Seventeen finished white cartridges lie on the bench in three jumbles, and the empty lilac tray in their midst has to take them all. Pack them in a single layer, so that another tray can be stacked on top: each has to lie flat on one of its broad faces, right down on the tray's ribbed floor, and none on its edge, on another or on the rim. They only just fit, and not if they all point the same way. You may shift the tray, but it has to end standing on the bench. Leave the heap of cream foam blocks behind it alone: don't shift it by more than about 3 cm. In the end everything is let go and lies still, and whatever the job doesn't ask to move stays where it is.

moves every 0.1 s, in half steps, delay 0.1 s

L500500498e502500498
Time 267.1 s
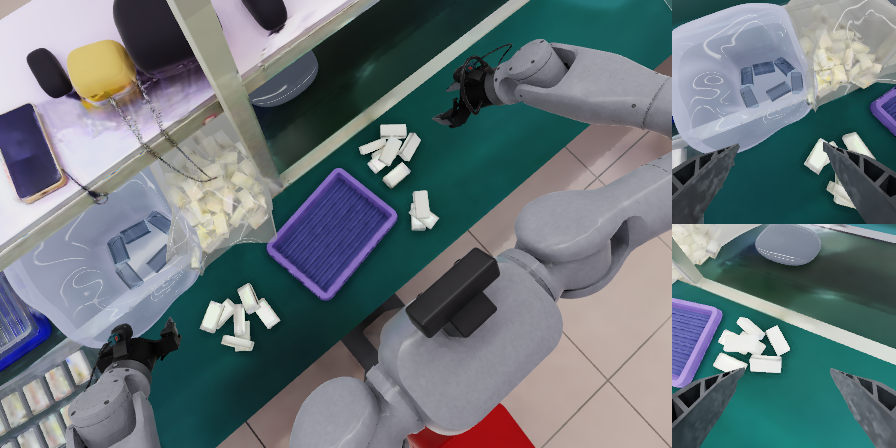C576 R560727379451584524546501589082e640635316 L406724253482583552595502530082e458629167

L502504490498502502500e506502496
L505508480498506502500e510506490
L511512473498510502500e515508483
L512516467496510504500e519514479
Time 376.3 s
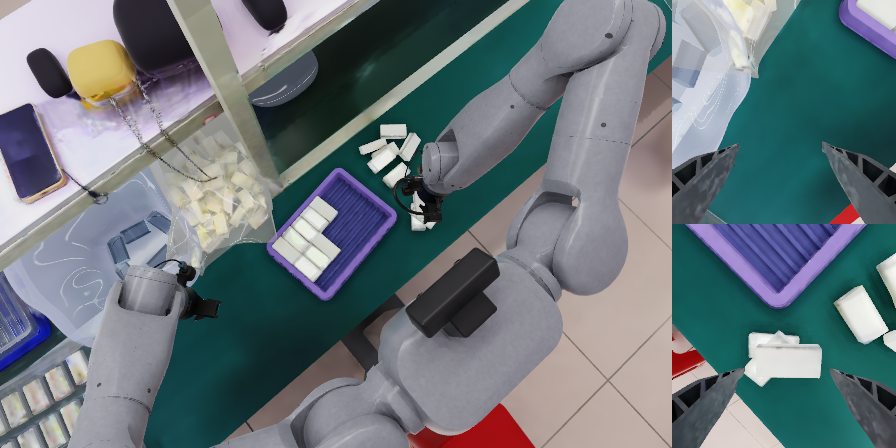C576 R554756328500600500494500600082e587623347 L423743263500600500598500481081e436631203

R500524502
R500514502
R498508502
R498504504502498502476
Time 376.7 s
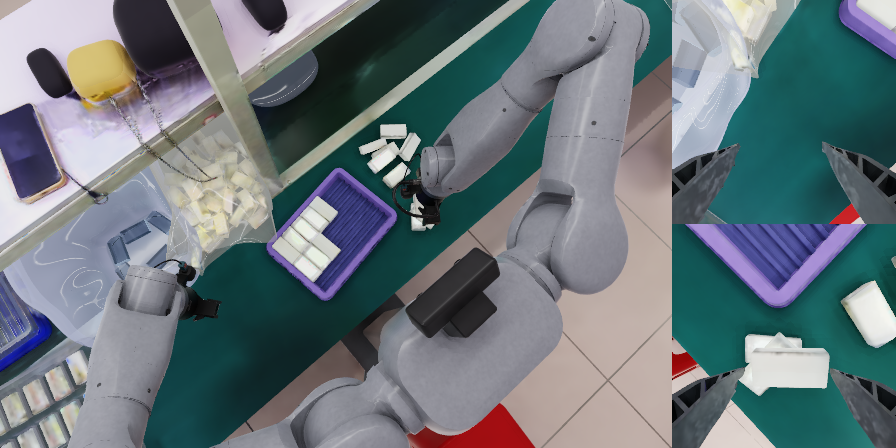C576 R554759327500600499494501600082e585626348 L423743263500600500598500481081e436631203

R498502504502498502476
R500502502500500500487
R500500502500500500491
R500500502500500500491
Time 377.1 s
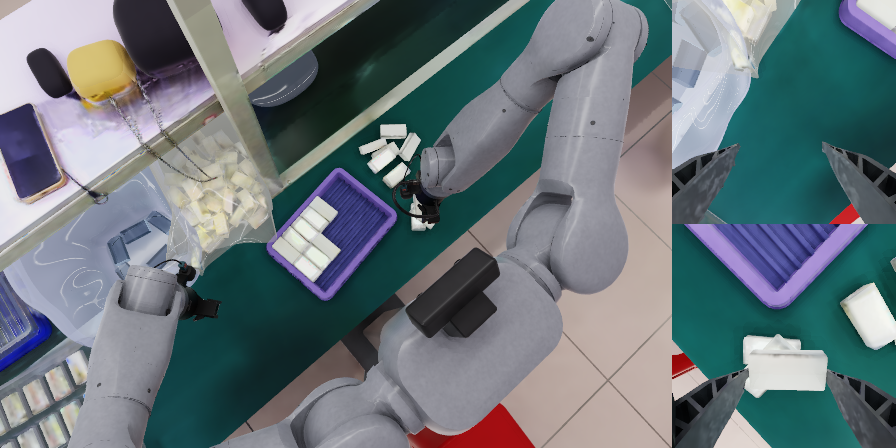C576 R554759328500600500493500600068e586624348 L423743263500600500598500481081e436631203

R500500502500500500491
R500476502
R500450502
R476428495
R454416492
R462446496
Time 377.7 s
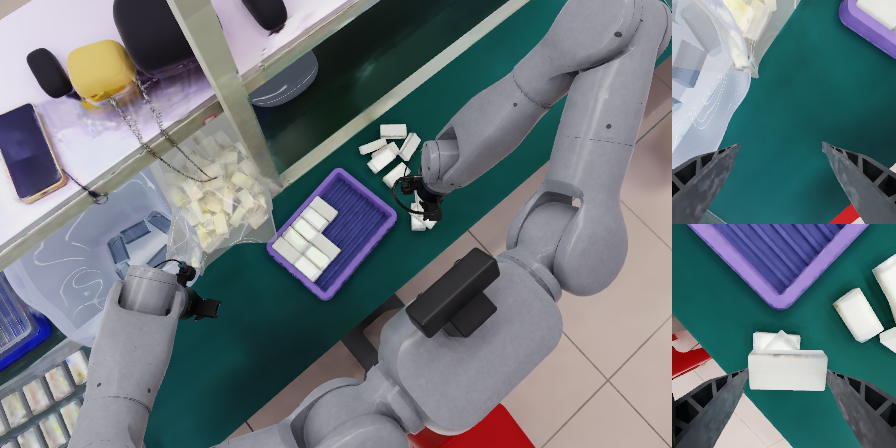C576 R550747326501600499494501600068e588618345 L423743263500600500598500481081e436631203

R484480503
hold
hold
hold
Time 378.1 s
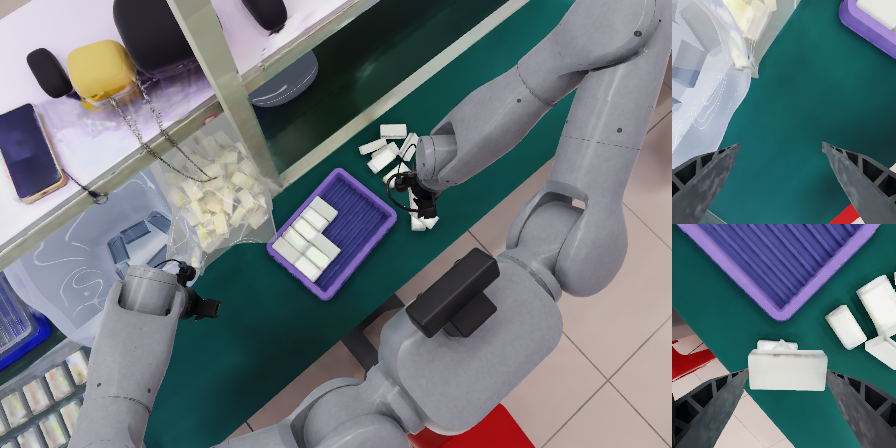C576 R548744326500600500493500600068e587615344 L423743263500600500598500481081e436631203

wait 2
R494502502500496500490e494502502
R479506513502484502490e482508507
R457514528506472504490e467516512
R436520535508462504490e453526516
R418526534510454504490e443538519
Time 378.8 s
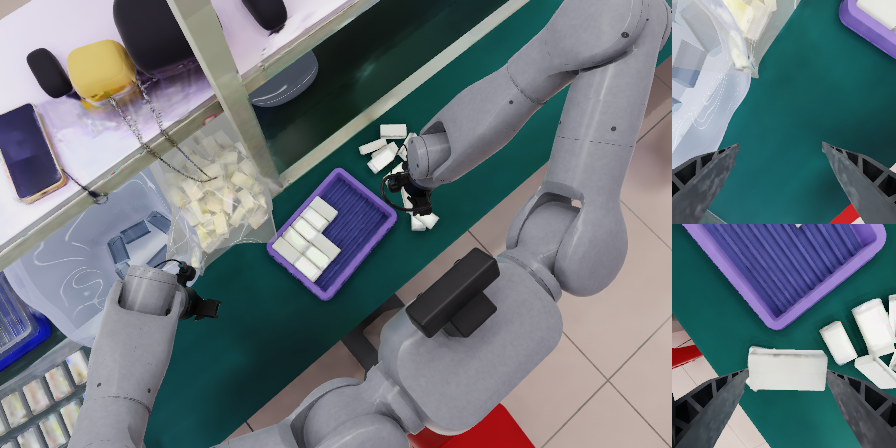C576 R538747332497600504470495595068e581619346 L423743263500600500598500481081e436631203

R401530529512450503490e435548519
R393532517510448504490e433556517
R384532508510450506490e435560513
R386530499510458508490e438564509
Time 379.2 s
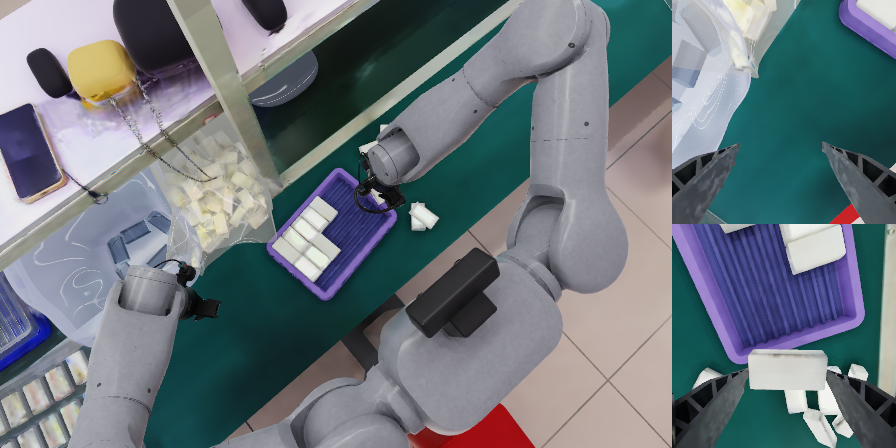C576 R519752336492599510441487580068e571627348 L423743263500600500598500481081e436631203

R393526491508466508490e446562505
R409522488506474506490e456556502
R429516489504482504490e468544500
R456510492502490504490e480528499
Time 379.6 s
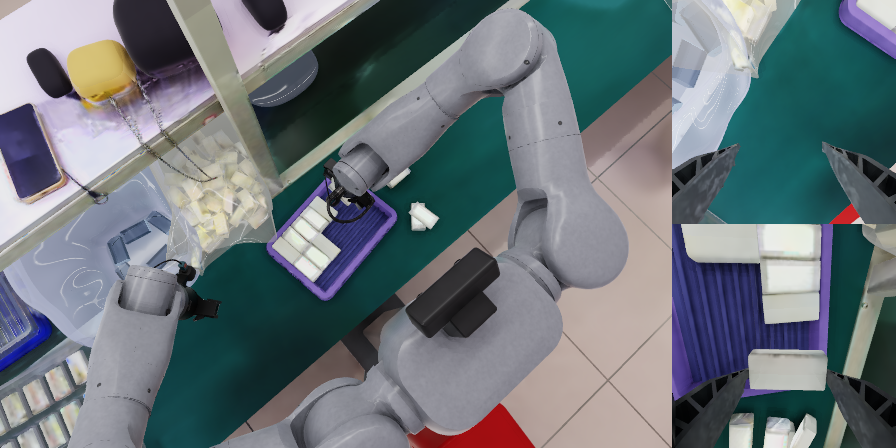C576 R501756335485598513427480565068e562637349 L423743263500600500598500481081e436631203

R482506495e492512500
R496502498
hold
hold
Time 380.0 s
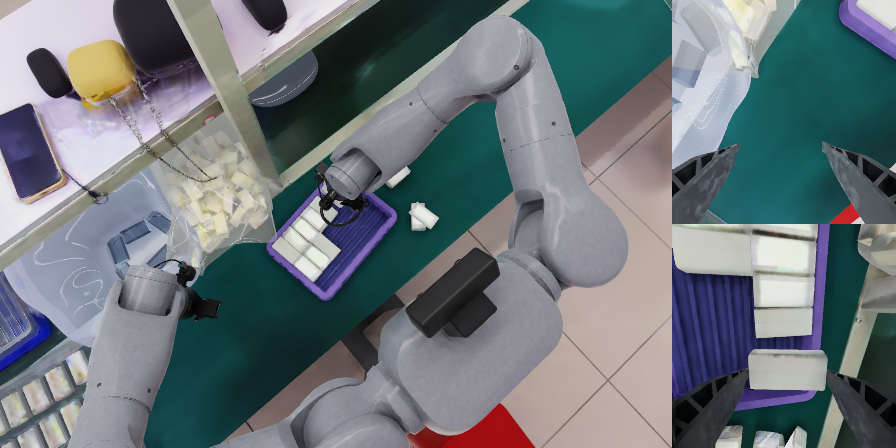C576 R498756334484598514426479564068e560640349 L423743263500600500598500481081e436631203

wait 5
R500510498
R502520496
R504528496
R504532498
R504532500e480510495
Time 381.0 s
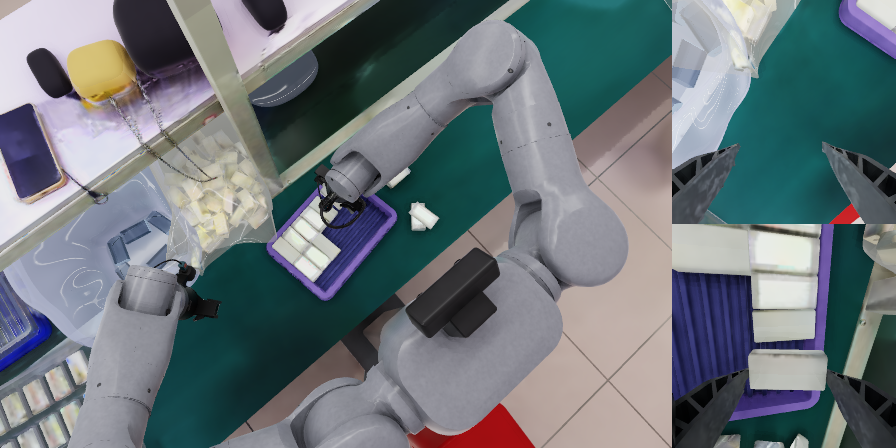C576 R498761334483598514426478564068e559642349 L423743263500600500598500481081e436631203

R504528498e480506493
R500520494
R495516488
R498510490
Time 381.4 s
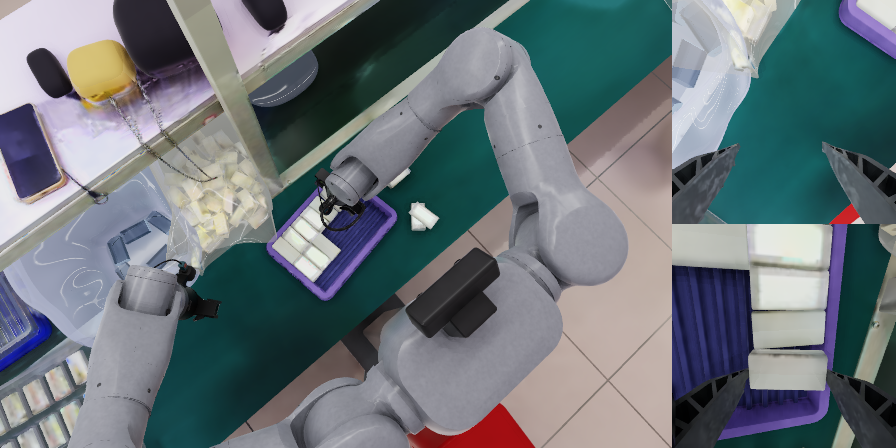C576 R498765333484598514426479563068e556644348 L423743263500600500598500481081e436631203

R500504496
R500502500500500498514
R500500500500500498510
R502500500500500500505
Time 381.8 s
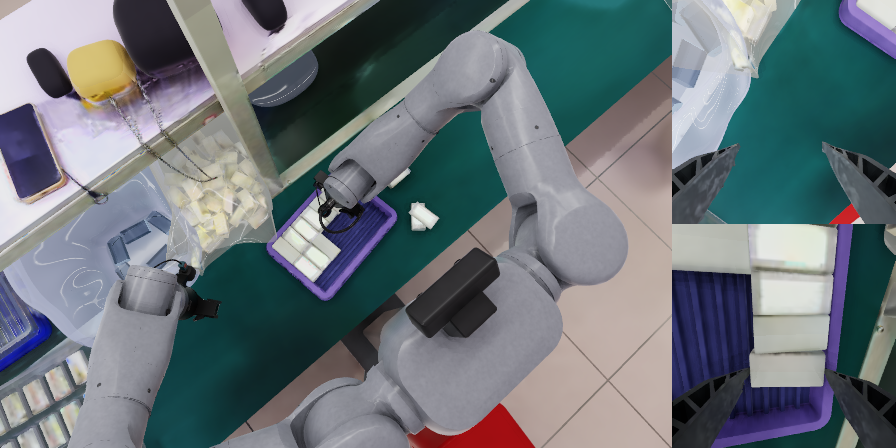C576 R498766333484598514425479563078e555645348 L423743263500600500598500481081e436631203

hold
hold
hold
R500500502
R498500504
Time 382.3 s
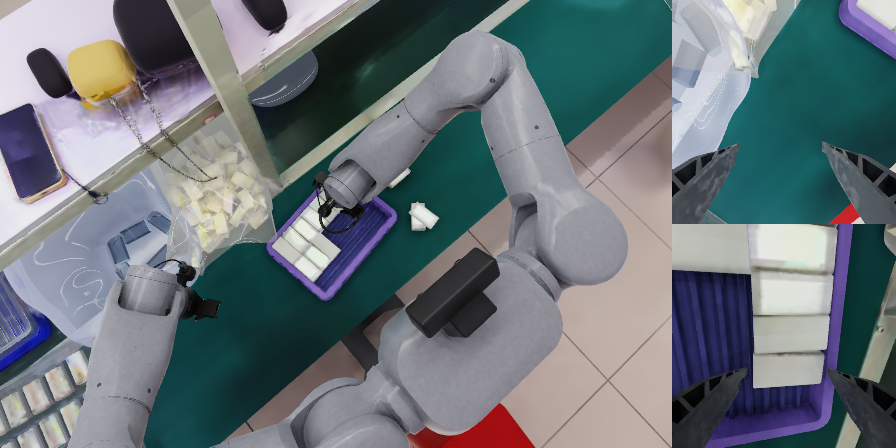C576 R498766333484598514426479563077e555645348 L423743263500600500598500481081e436631203

R490500510
R485500515
R488500511
R494500504
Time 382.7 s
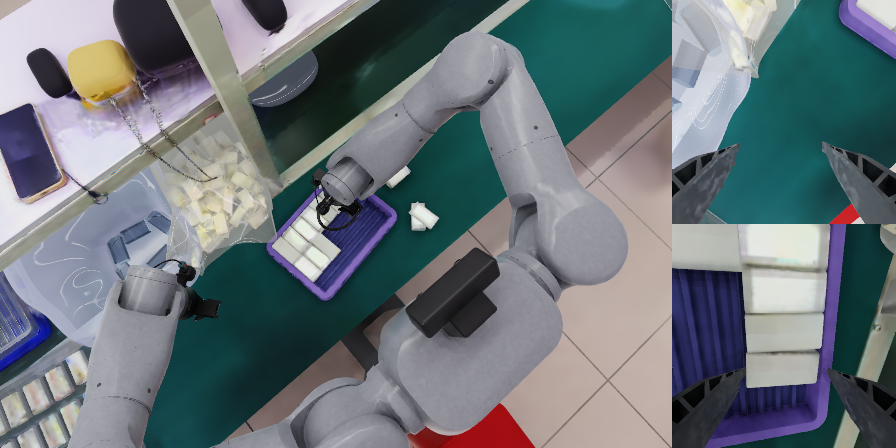C576 R496766334484598513426479564077e555644348 L423743263500600500598500481081e436631203

R502480498500498500506
R506460494500498500506
R522426505
R535400518
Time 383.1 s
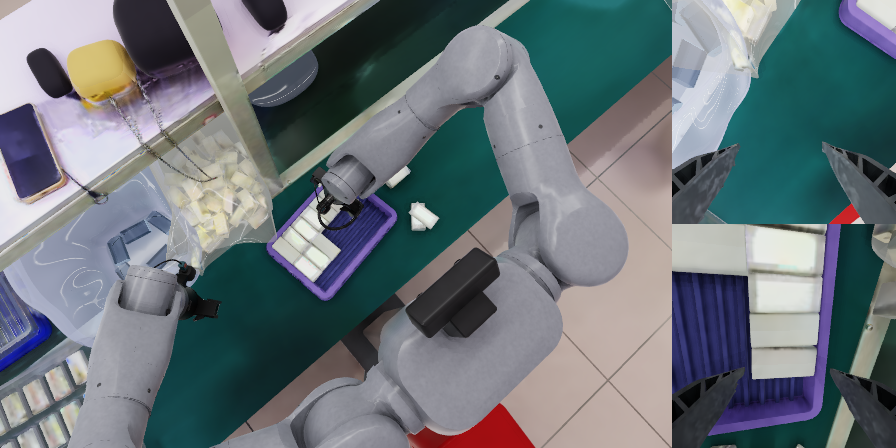C576 R498758333485598512425480563082e557639348 L423743263500600500598500481081e436631203

R523430521e536436498
R505474514e508472496
hold
hold
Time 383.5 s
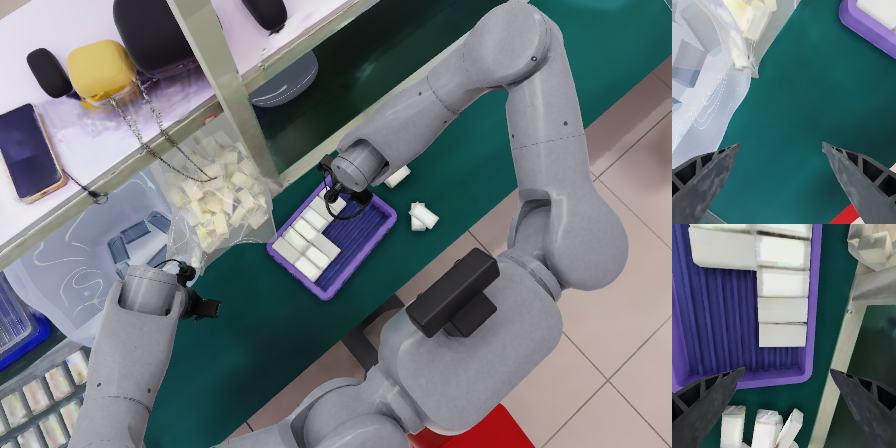C576 R501750336484598513425479563082e563631348 L423743263500600500598500481081e436631203

hold
R510504496500498498500e500496498
R544512494500494494500e504486498
R588522490500490490500e512472495
R627524486497490488500e518460491
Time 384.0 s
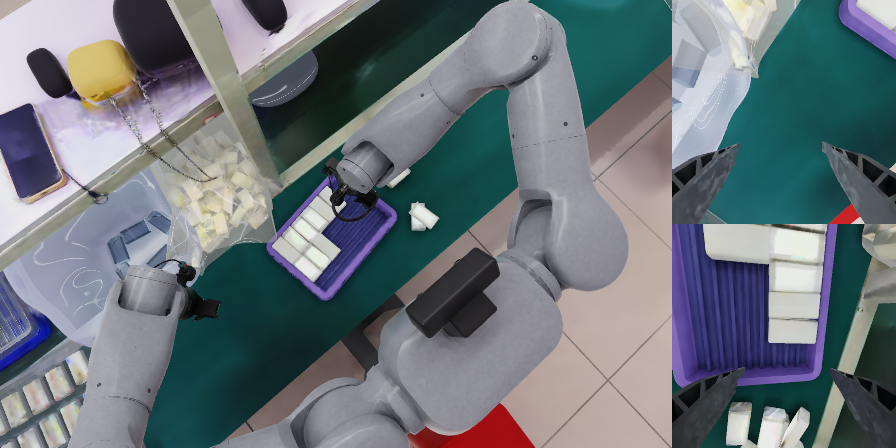C576 R514753334488599512421483559082e564627347 L423743263500600500598500481081e436631203

R653518477493494484500e523452489
R663506470491498484500e527450487
R654496461487504487500e529452487
R636488455487508489500e527458485
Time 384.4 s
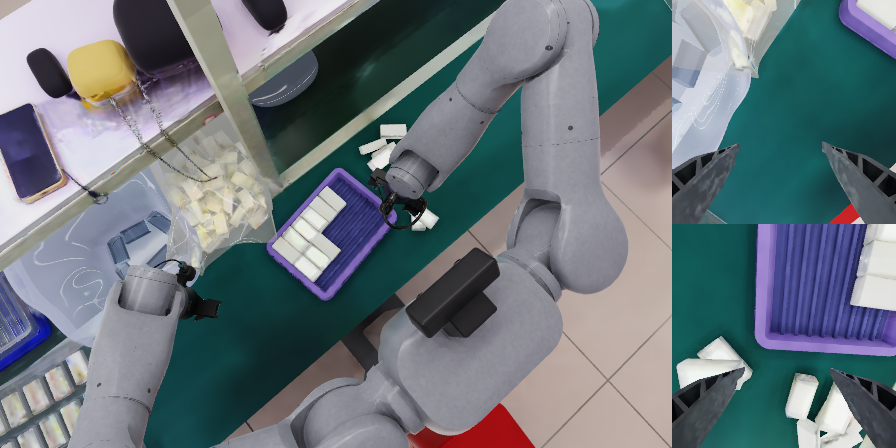C576 R542755328497600505420494559082e568620345 L423743263500600500598500481081e436631203

R602484461490508492500e523466487
R561486473494506496500e516478491
R524494491e508492496
R504498498
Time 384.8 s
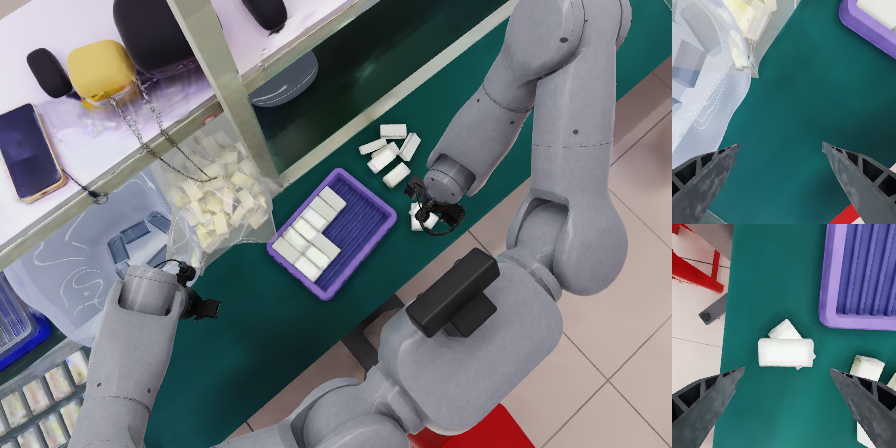C576 R556753322500600500422500563082e571615343 L423743263500600500598500481081e436631203

hold
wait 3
R500512498
R498524498
R500532500
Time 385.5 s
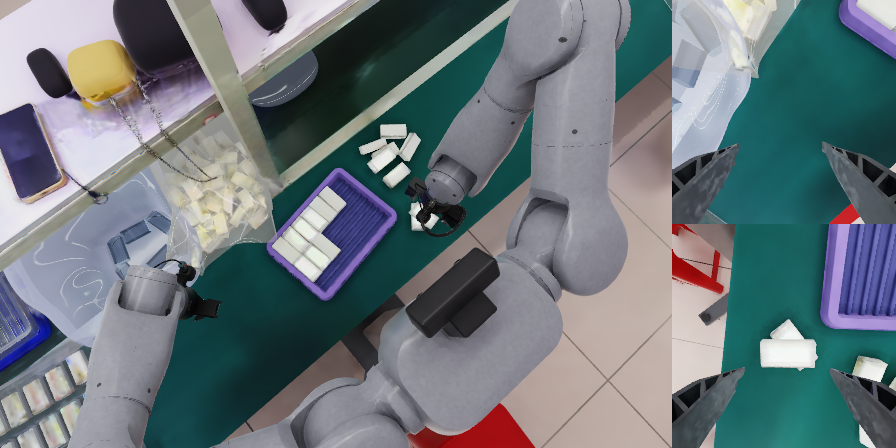C576 R556755322500600500422500563082e570617344 L423743263500600500598500481081e436631203

R500532502
R502532502
R500532502
R500532500
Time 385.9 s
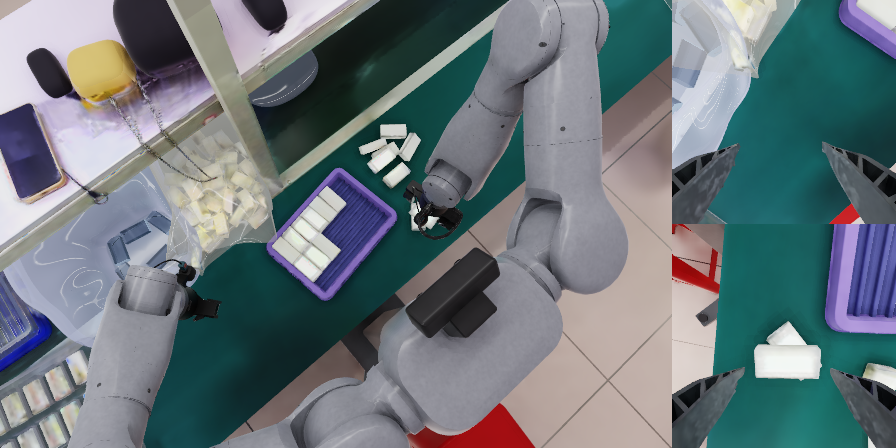C576 R555761322500600500422500563082e568623347 L423743263500600500598500481081e436631203

R500524500
R502514502
R500510504
R500506504500498500476
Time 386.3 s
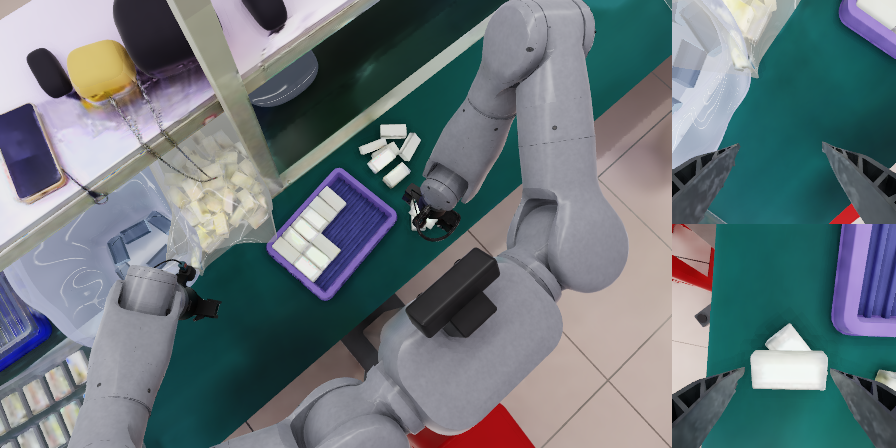C576 R556764322500600500422500563082e567626348 L423743263500600500598500481081e436631203

R500504502500498500476
R500502502500500500487
R500502502500500500491
R500502502502500500491
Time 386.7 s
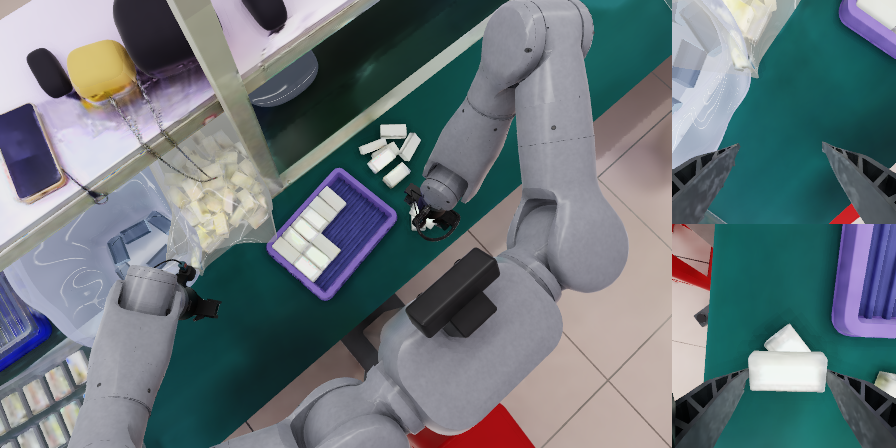C576 R555764322500600500422500562068e567626348 L423743263500600500598500481081e436631203

R500502502502500500491
R500476502
R500450502
R478428499
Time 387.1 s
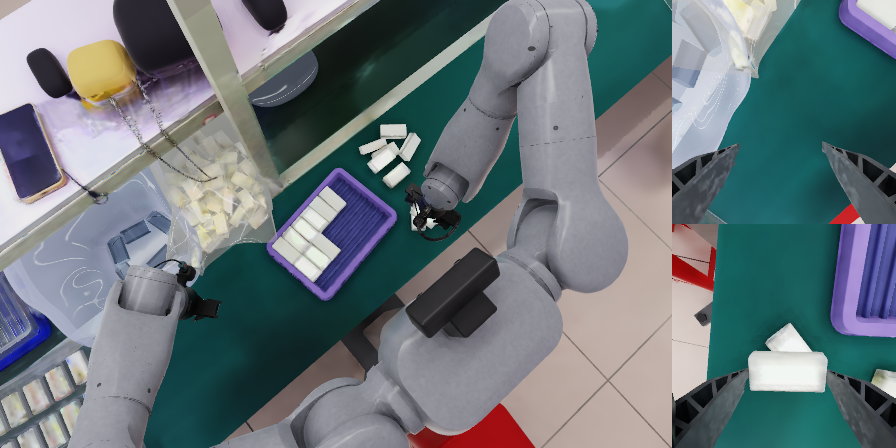C576 R555758321500600499422501563068e568620345 L423743263500600500598500481081e436631203

R456416498
R462446502
R482480505
R500498500
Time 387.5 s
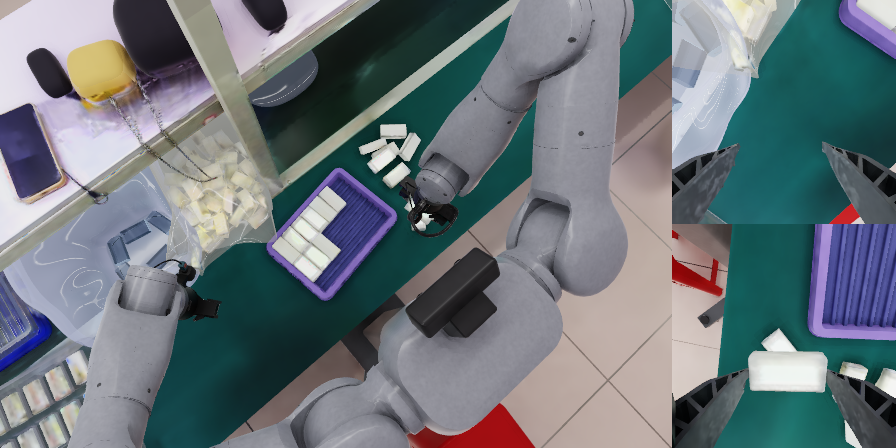C576 R550749321499600500422499562068e570612342 L423743263500600500598500481081e436631203

hold
hold
R494502502e494502500
R472508509504498502490e484512505
R443516517510498504490e468526510
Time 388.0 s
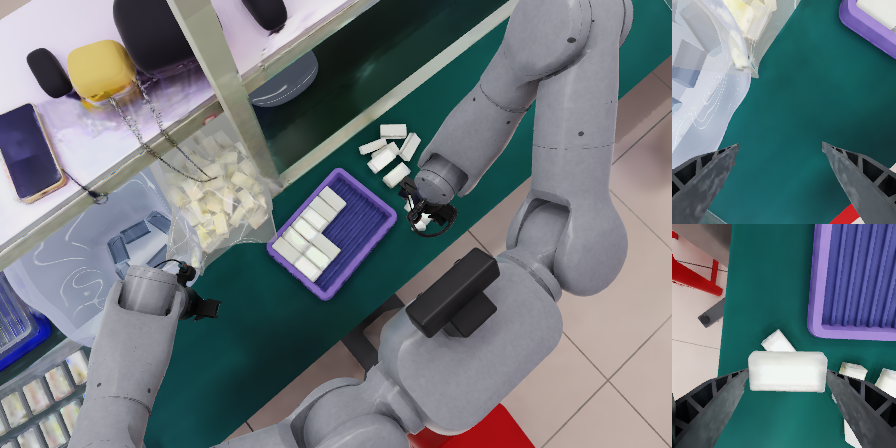C576 R548750322499600501422499562068e568614342 L423743263500600500598500481081e436631203

R415522514514496507490e455540512
R394526501514496509490e447554513
R381526484511498512490e442564511
R374524464507500514490e442568507
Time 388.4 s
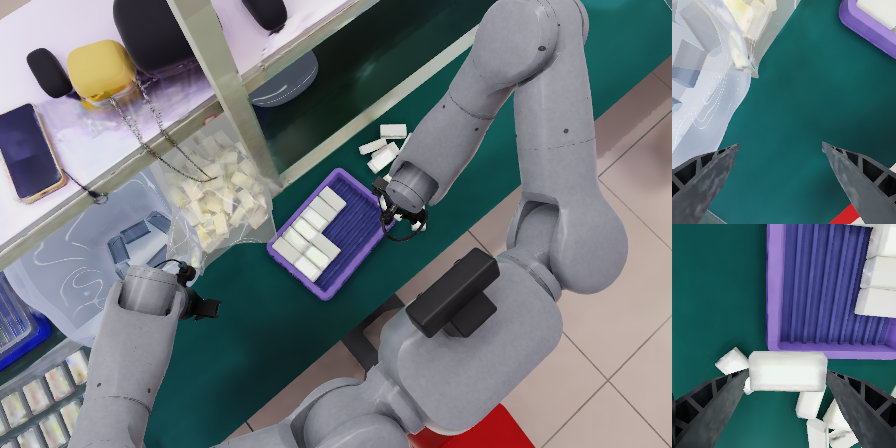C576 R524755323492599513422485561068e558624344 L423743263500600500598500481081e436631203

R377518450505502512490e444572503
R389512441500502510490e452570500
R405506440496504510490e462562498
R432502449496504506490e472548495
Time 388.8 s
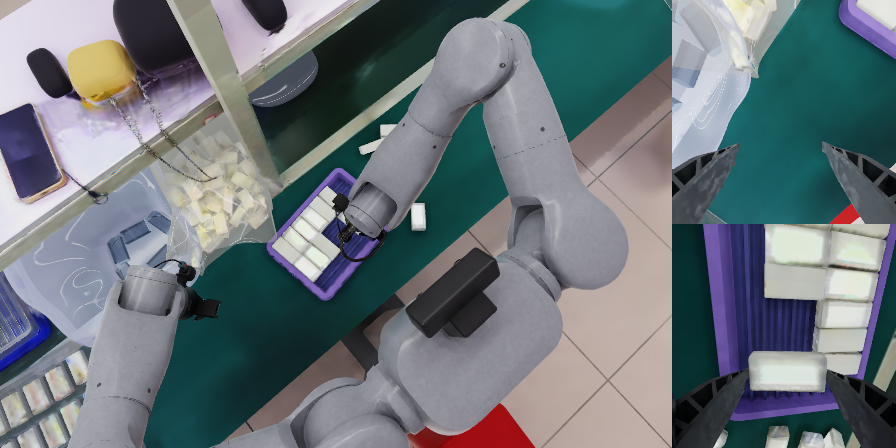C576 R504756312485598514425479563068e550635345 L423743263500600500598500481081e436631203

R460502466e482532497
R483502485e492514498
R496502496
hold
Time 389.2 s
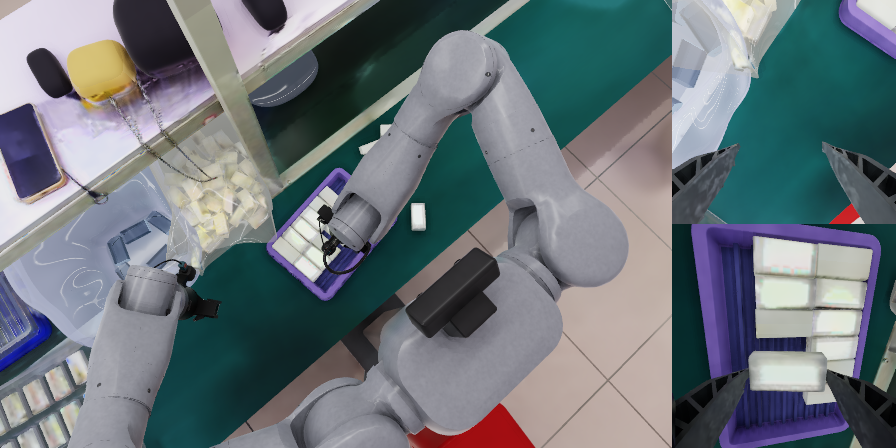C576 R500756309485598513425480563068e547640344 L423743263500600500598500481081e436631203

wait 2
R500510498
R502522496
R504528496e469500483
R502532498e465496480
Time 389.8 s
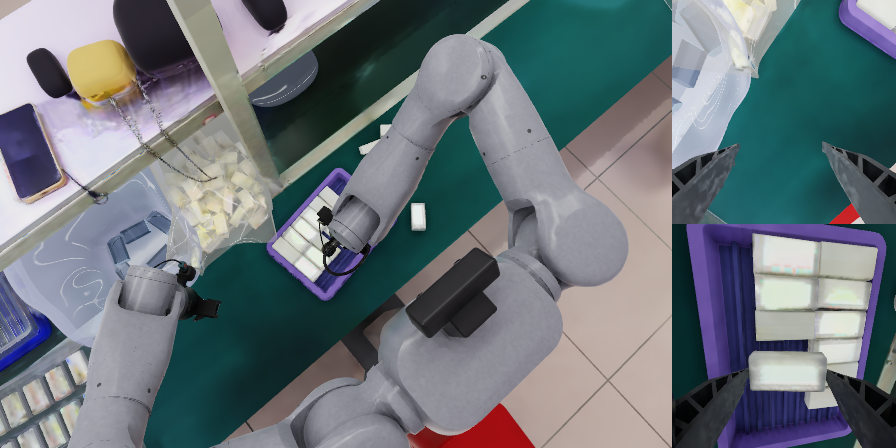C576 R500760308484598513425480564068e545641343 L423743263500600500598500481081e436631203

R498528504
R500526502
R498520494
R492516490e473502483
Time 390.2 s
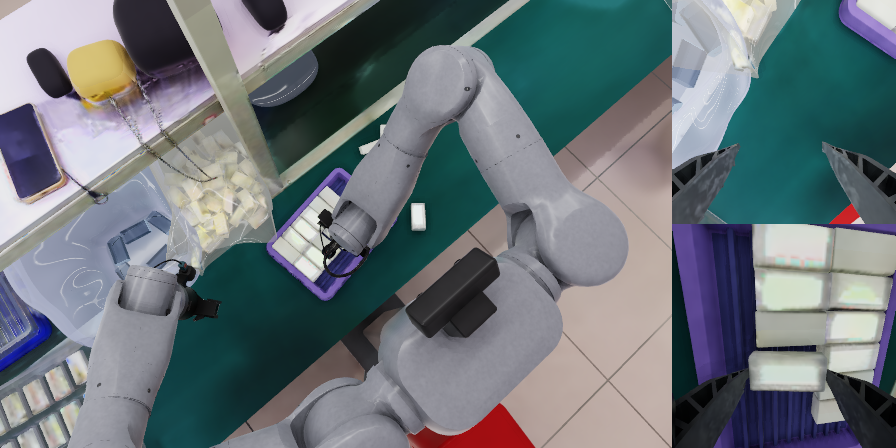C576 R500765308485598513425480563068e541642341 L423743263500600500598500481081e436631203

R494510492e477496485
hold
R498500502502500500514
R498500502500500500509
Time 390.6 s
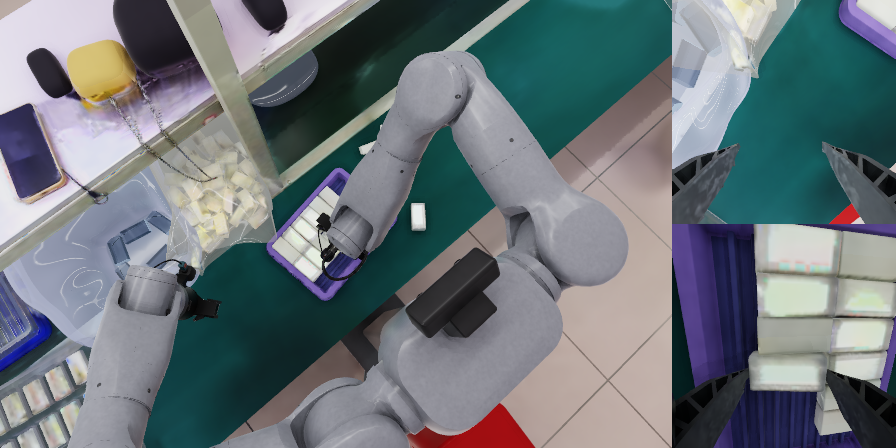C576 R499766307485598514425480563071e539642339 L423743263500600500598500481081e436631203

R500500502500500500505
hold
hold
hold
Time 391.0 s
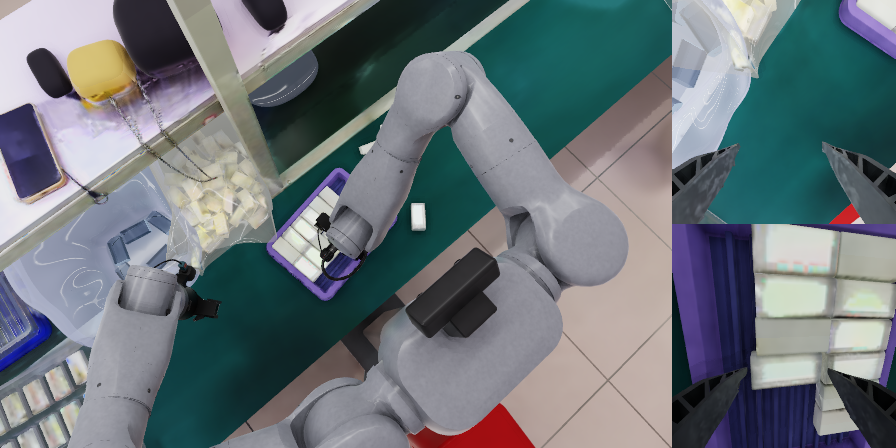C576 R499766307485598514425479563077e539642339 L423743263500600500598500481081e436631203

R502500504
R502500508
R493500512
R485500515
R486498511
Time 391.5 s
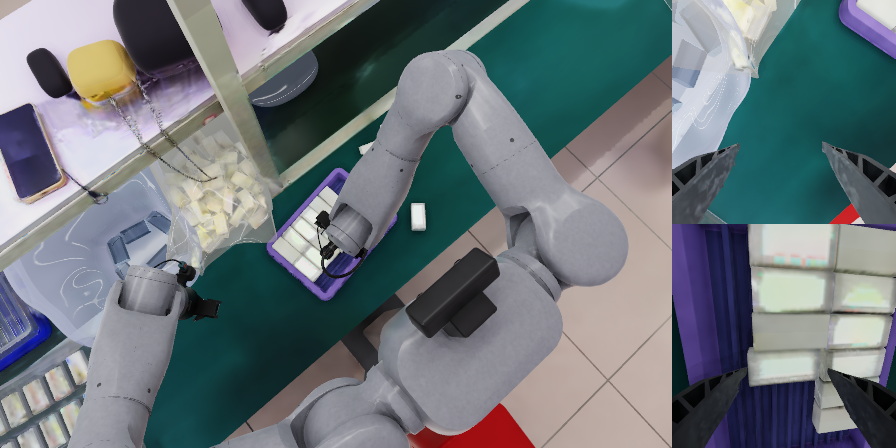C576 R498766310485598514425480563077e539641339 L423743263500600500598500481081e436631203

R494500502e490492492
R502480494500500500506e496476494
R506460492500500500506
R514426509
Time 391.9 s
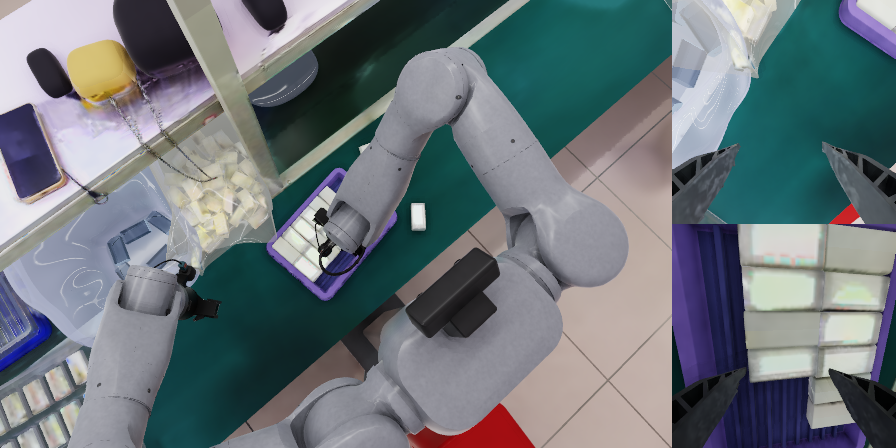C576 R499760309486598513425481563082e541635339 L423743263500600500598500481081e436631203

R523402531
R511432529
R499474512e510472496
Re496492494
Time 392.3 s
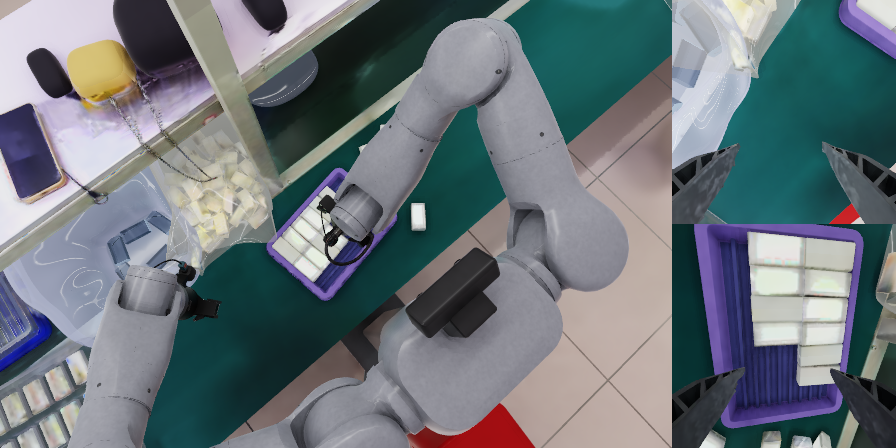C576 R501750313485598513426480564082e546626340 L423743263500600500598500481081e436631203

hold
hold
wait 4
R504500504e504502502
R513502513498510500500e521506513
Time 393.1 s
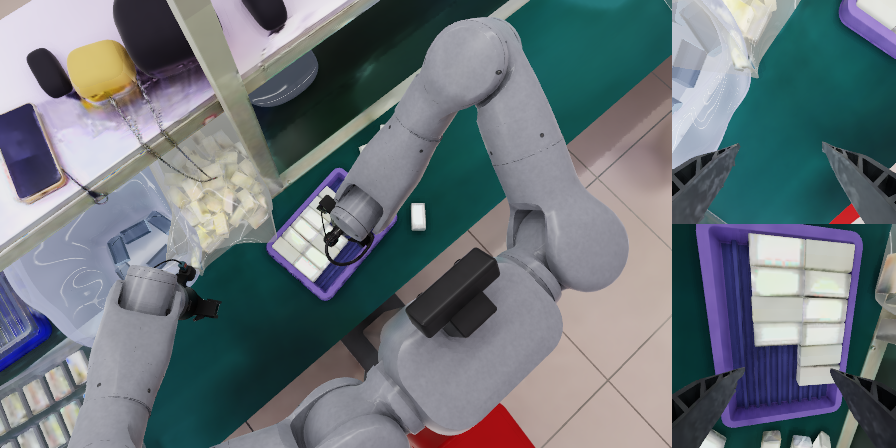C576 R502750313485598513426480564082e548626341 L423743263500600500598500481081e436631203

R529506525496520500500e543516528
R548512534492530500500e568526541
R566518539488538499500e590534544
R580524540488544499500e608542543
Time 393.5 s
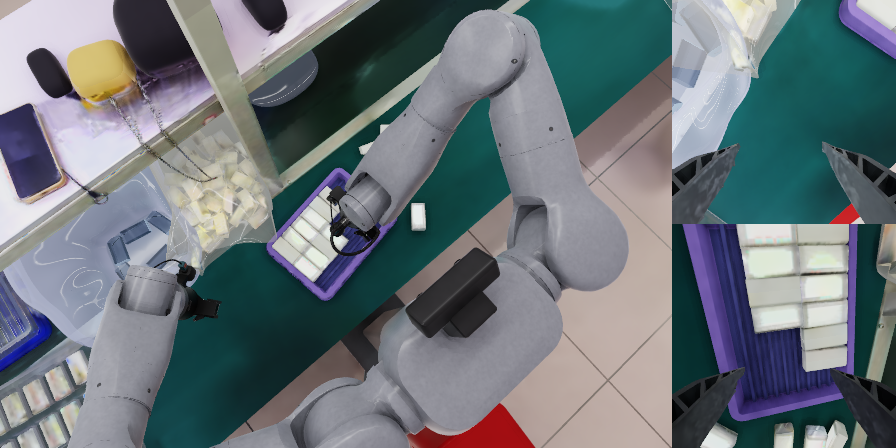C576 R512752320487598511441483579082e561631347 L423743263500600500598500481081e436631203

R594528536488548497500e620546536
R607530525486550495500e629548524
R611530517486550495500e635548512
R612530507488550493500e632546498
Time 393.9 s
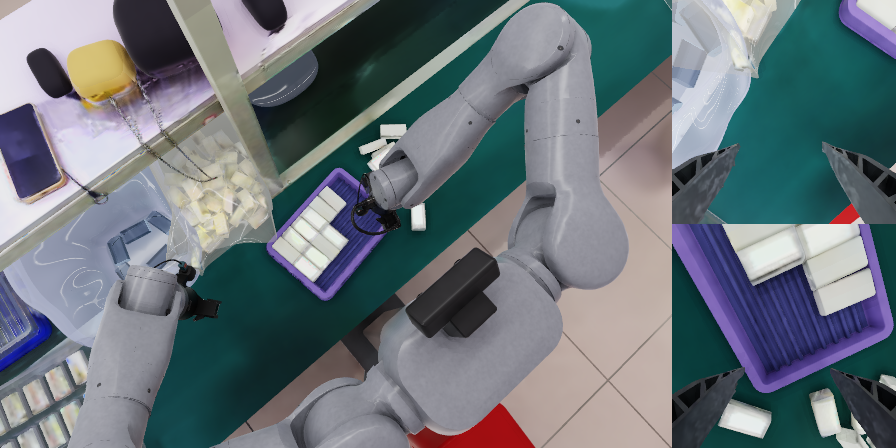C576 R529757325492599507466490594082e581638351 L423743263500600500598500481081e436631203

R608526497488548493500e623540486
R600522489488542493500e609534477
R583518486490534492500e591526474
R563514485494526494500e567520477
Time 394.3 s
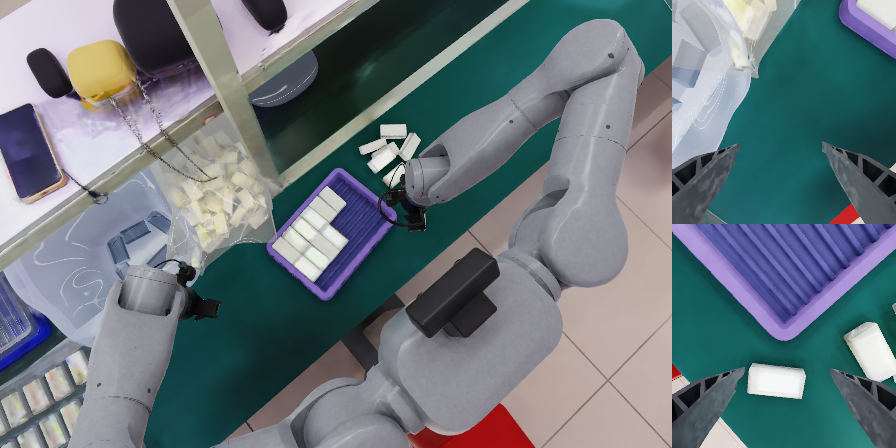C576 R548761324498600502494498600082e601645349 L423743263500600500598500481081e436631203

R539508488496516496500e541512484
R518504493496506498500e520504491
R506502498
hold
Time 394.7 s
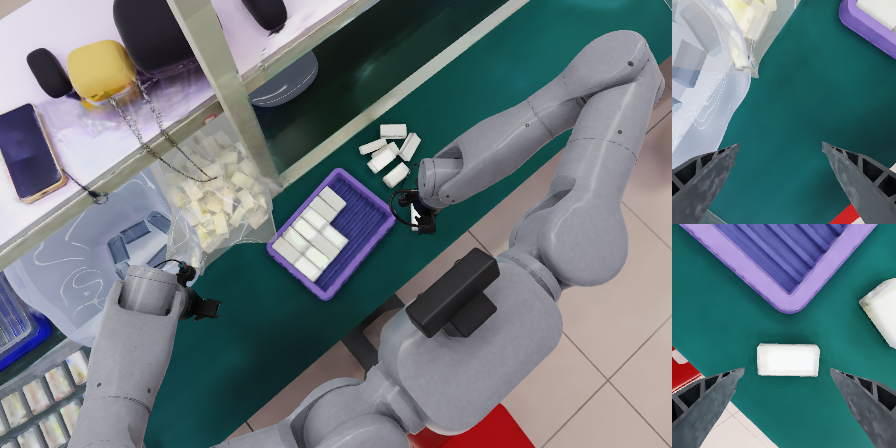C576 R553762322500600500500500600082e608647346 L423743263500600500598500481081e436631203

hold
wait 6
R500512502
R500524502
R500530500
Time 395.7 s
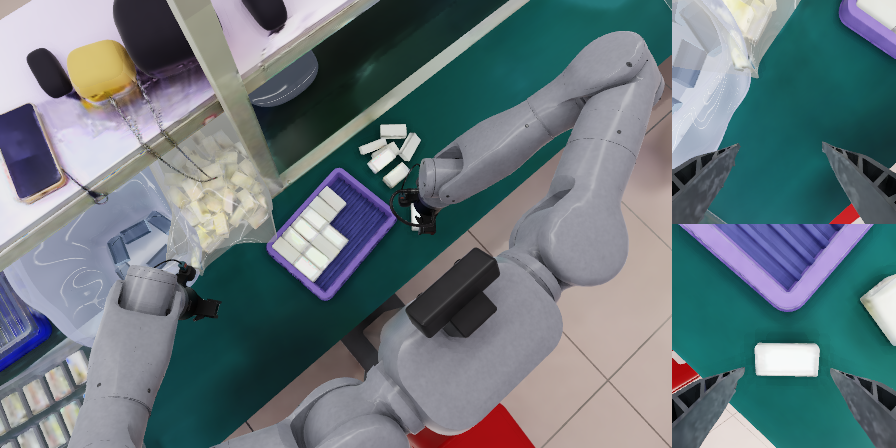C576 R553765323500600500501500600082e607648347 L423743263500600500598500481081e436631203

R500530498
R500520496
R500510496e480498507
R498506500e482494507
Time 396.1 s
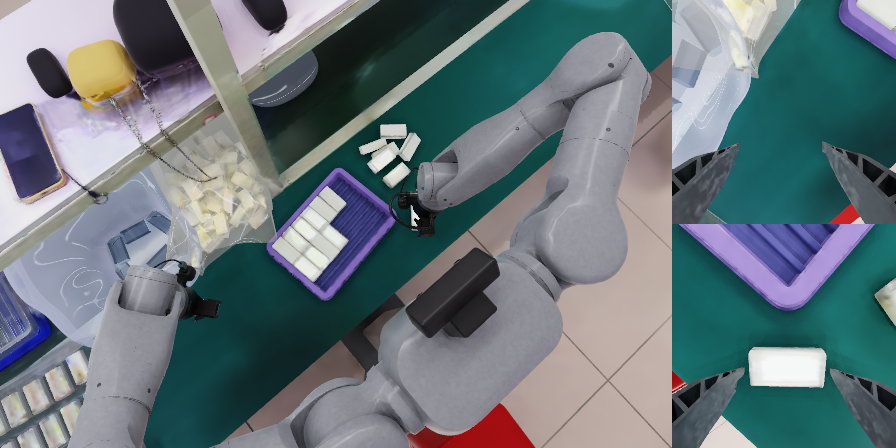C576 R553769322500600499501501600082e604649348 L423743263500600500598500481081e436631203

R498504502502498500476
R498502500502498500476
R498500498500500500487
R500500498498500500491
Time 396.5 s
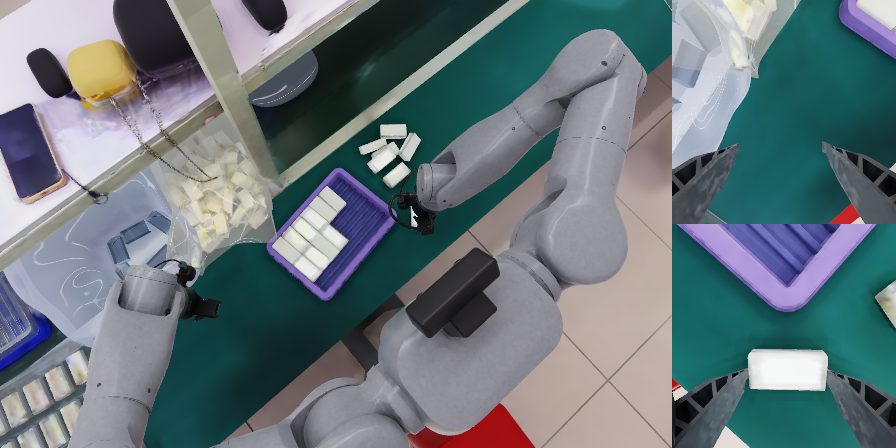C576 R553770323500600500500500600068e602649348 L423743263500600500598500481081e436631203

R500500498498500500491
R500500498500500500491
R500476498
R500450498
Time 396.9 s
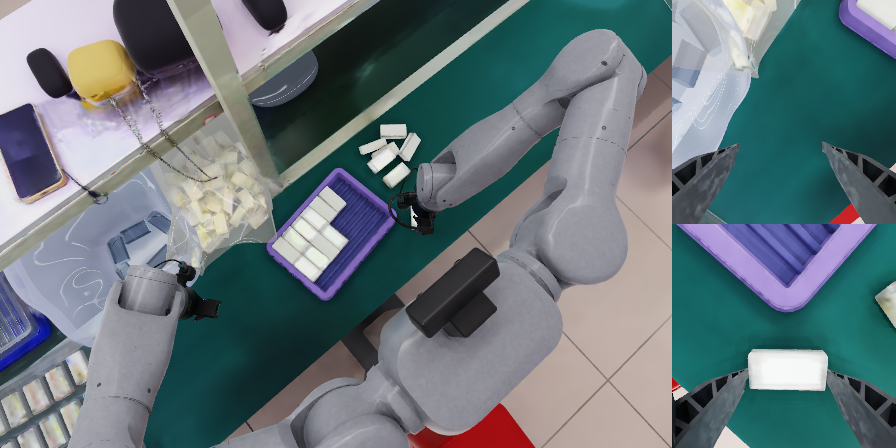C576 R554768322501600500499500600068e603648348 L423743263500600500598500481081e436631203

R476426497
R454416496
R460446500e488468503
R480480503e488480503
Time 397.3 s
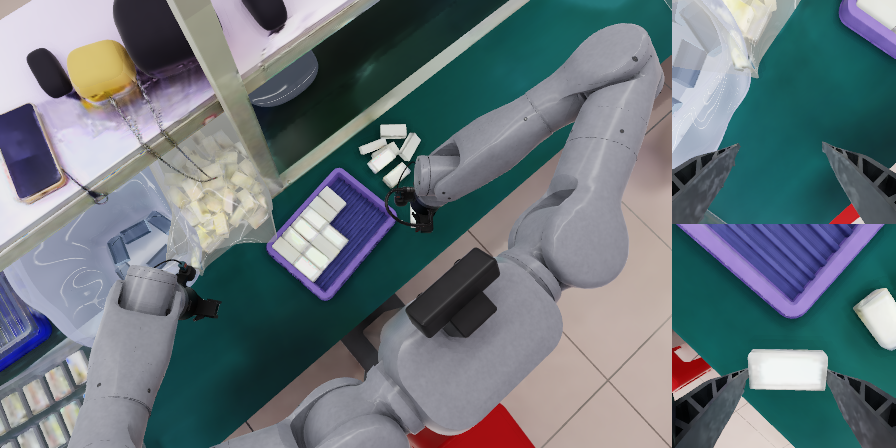C576 R548755322500600500501500600068e606643347 L423743263500600500598500481081e436631203

R496496500
hold
hold
hold
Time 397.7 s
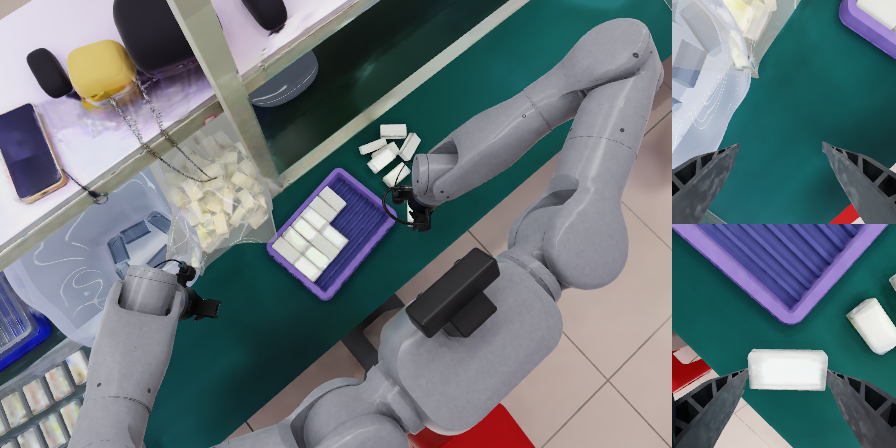C576 R548755322500600500500500600068e603641348 L423743263500600500598500481081e436631203

R492498502502496502490e494498502
R477500511504486502490e472492509
R455502520508472504490e441486517
R433504525514460503490e411482520
R415502518516452505490e387480517
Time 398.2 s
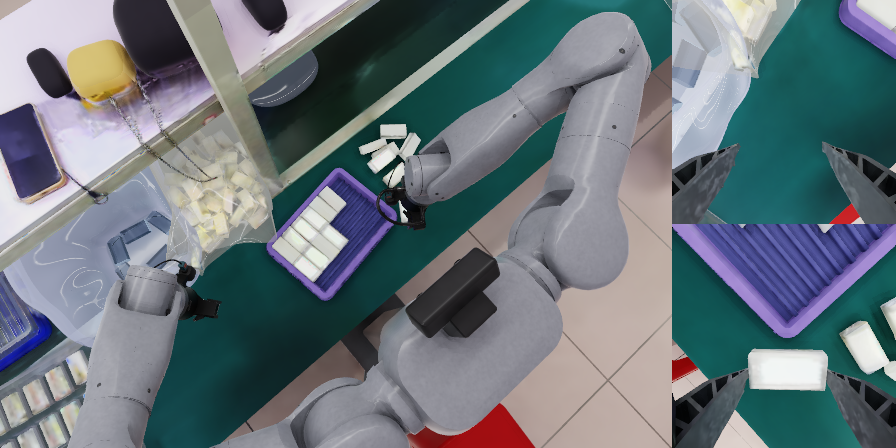C576 R540755325498600505483494598068e593639350 L423743263500600500598500481081e436631203

R398502505516444505490e370478510
R391504491514440505490e364482498
R391504473512440505490e365486486
R400504461510444504490e375490476
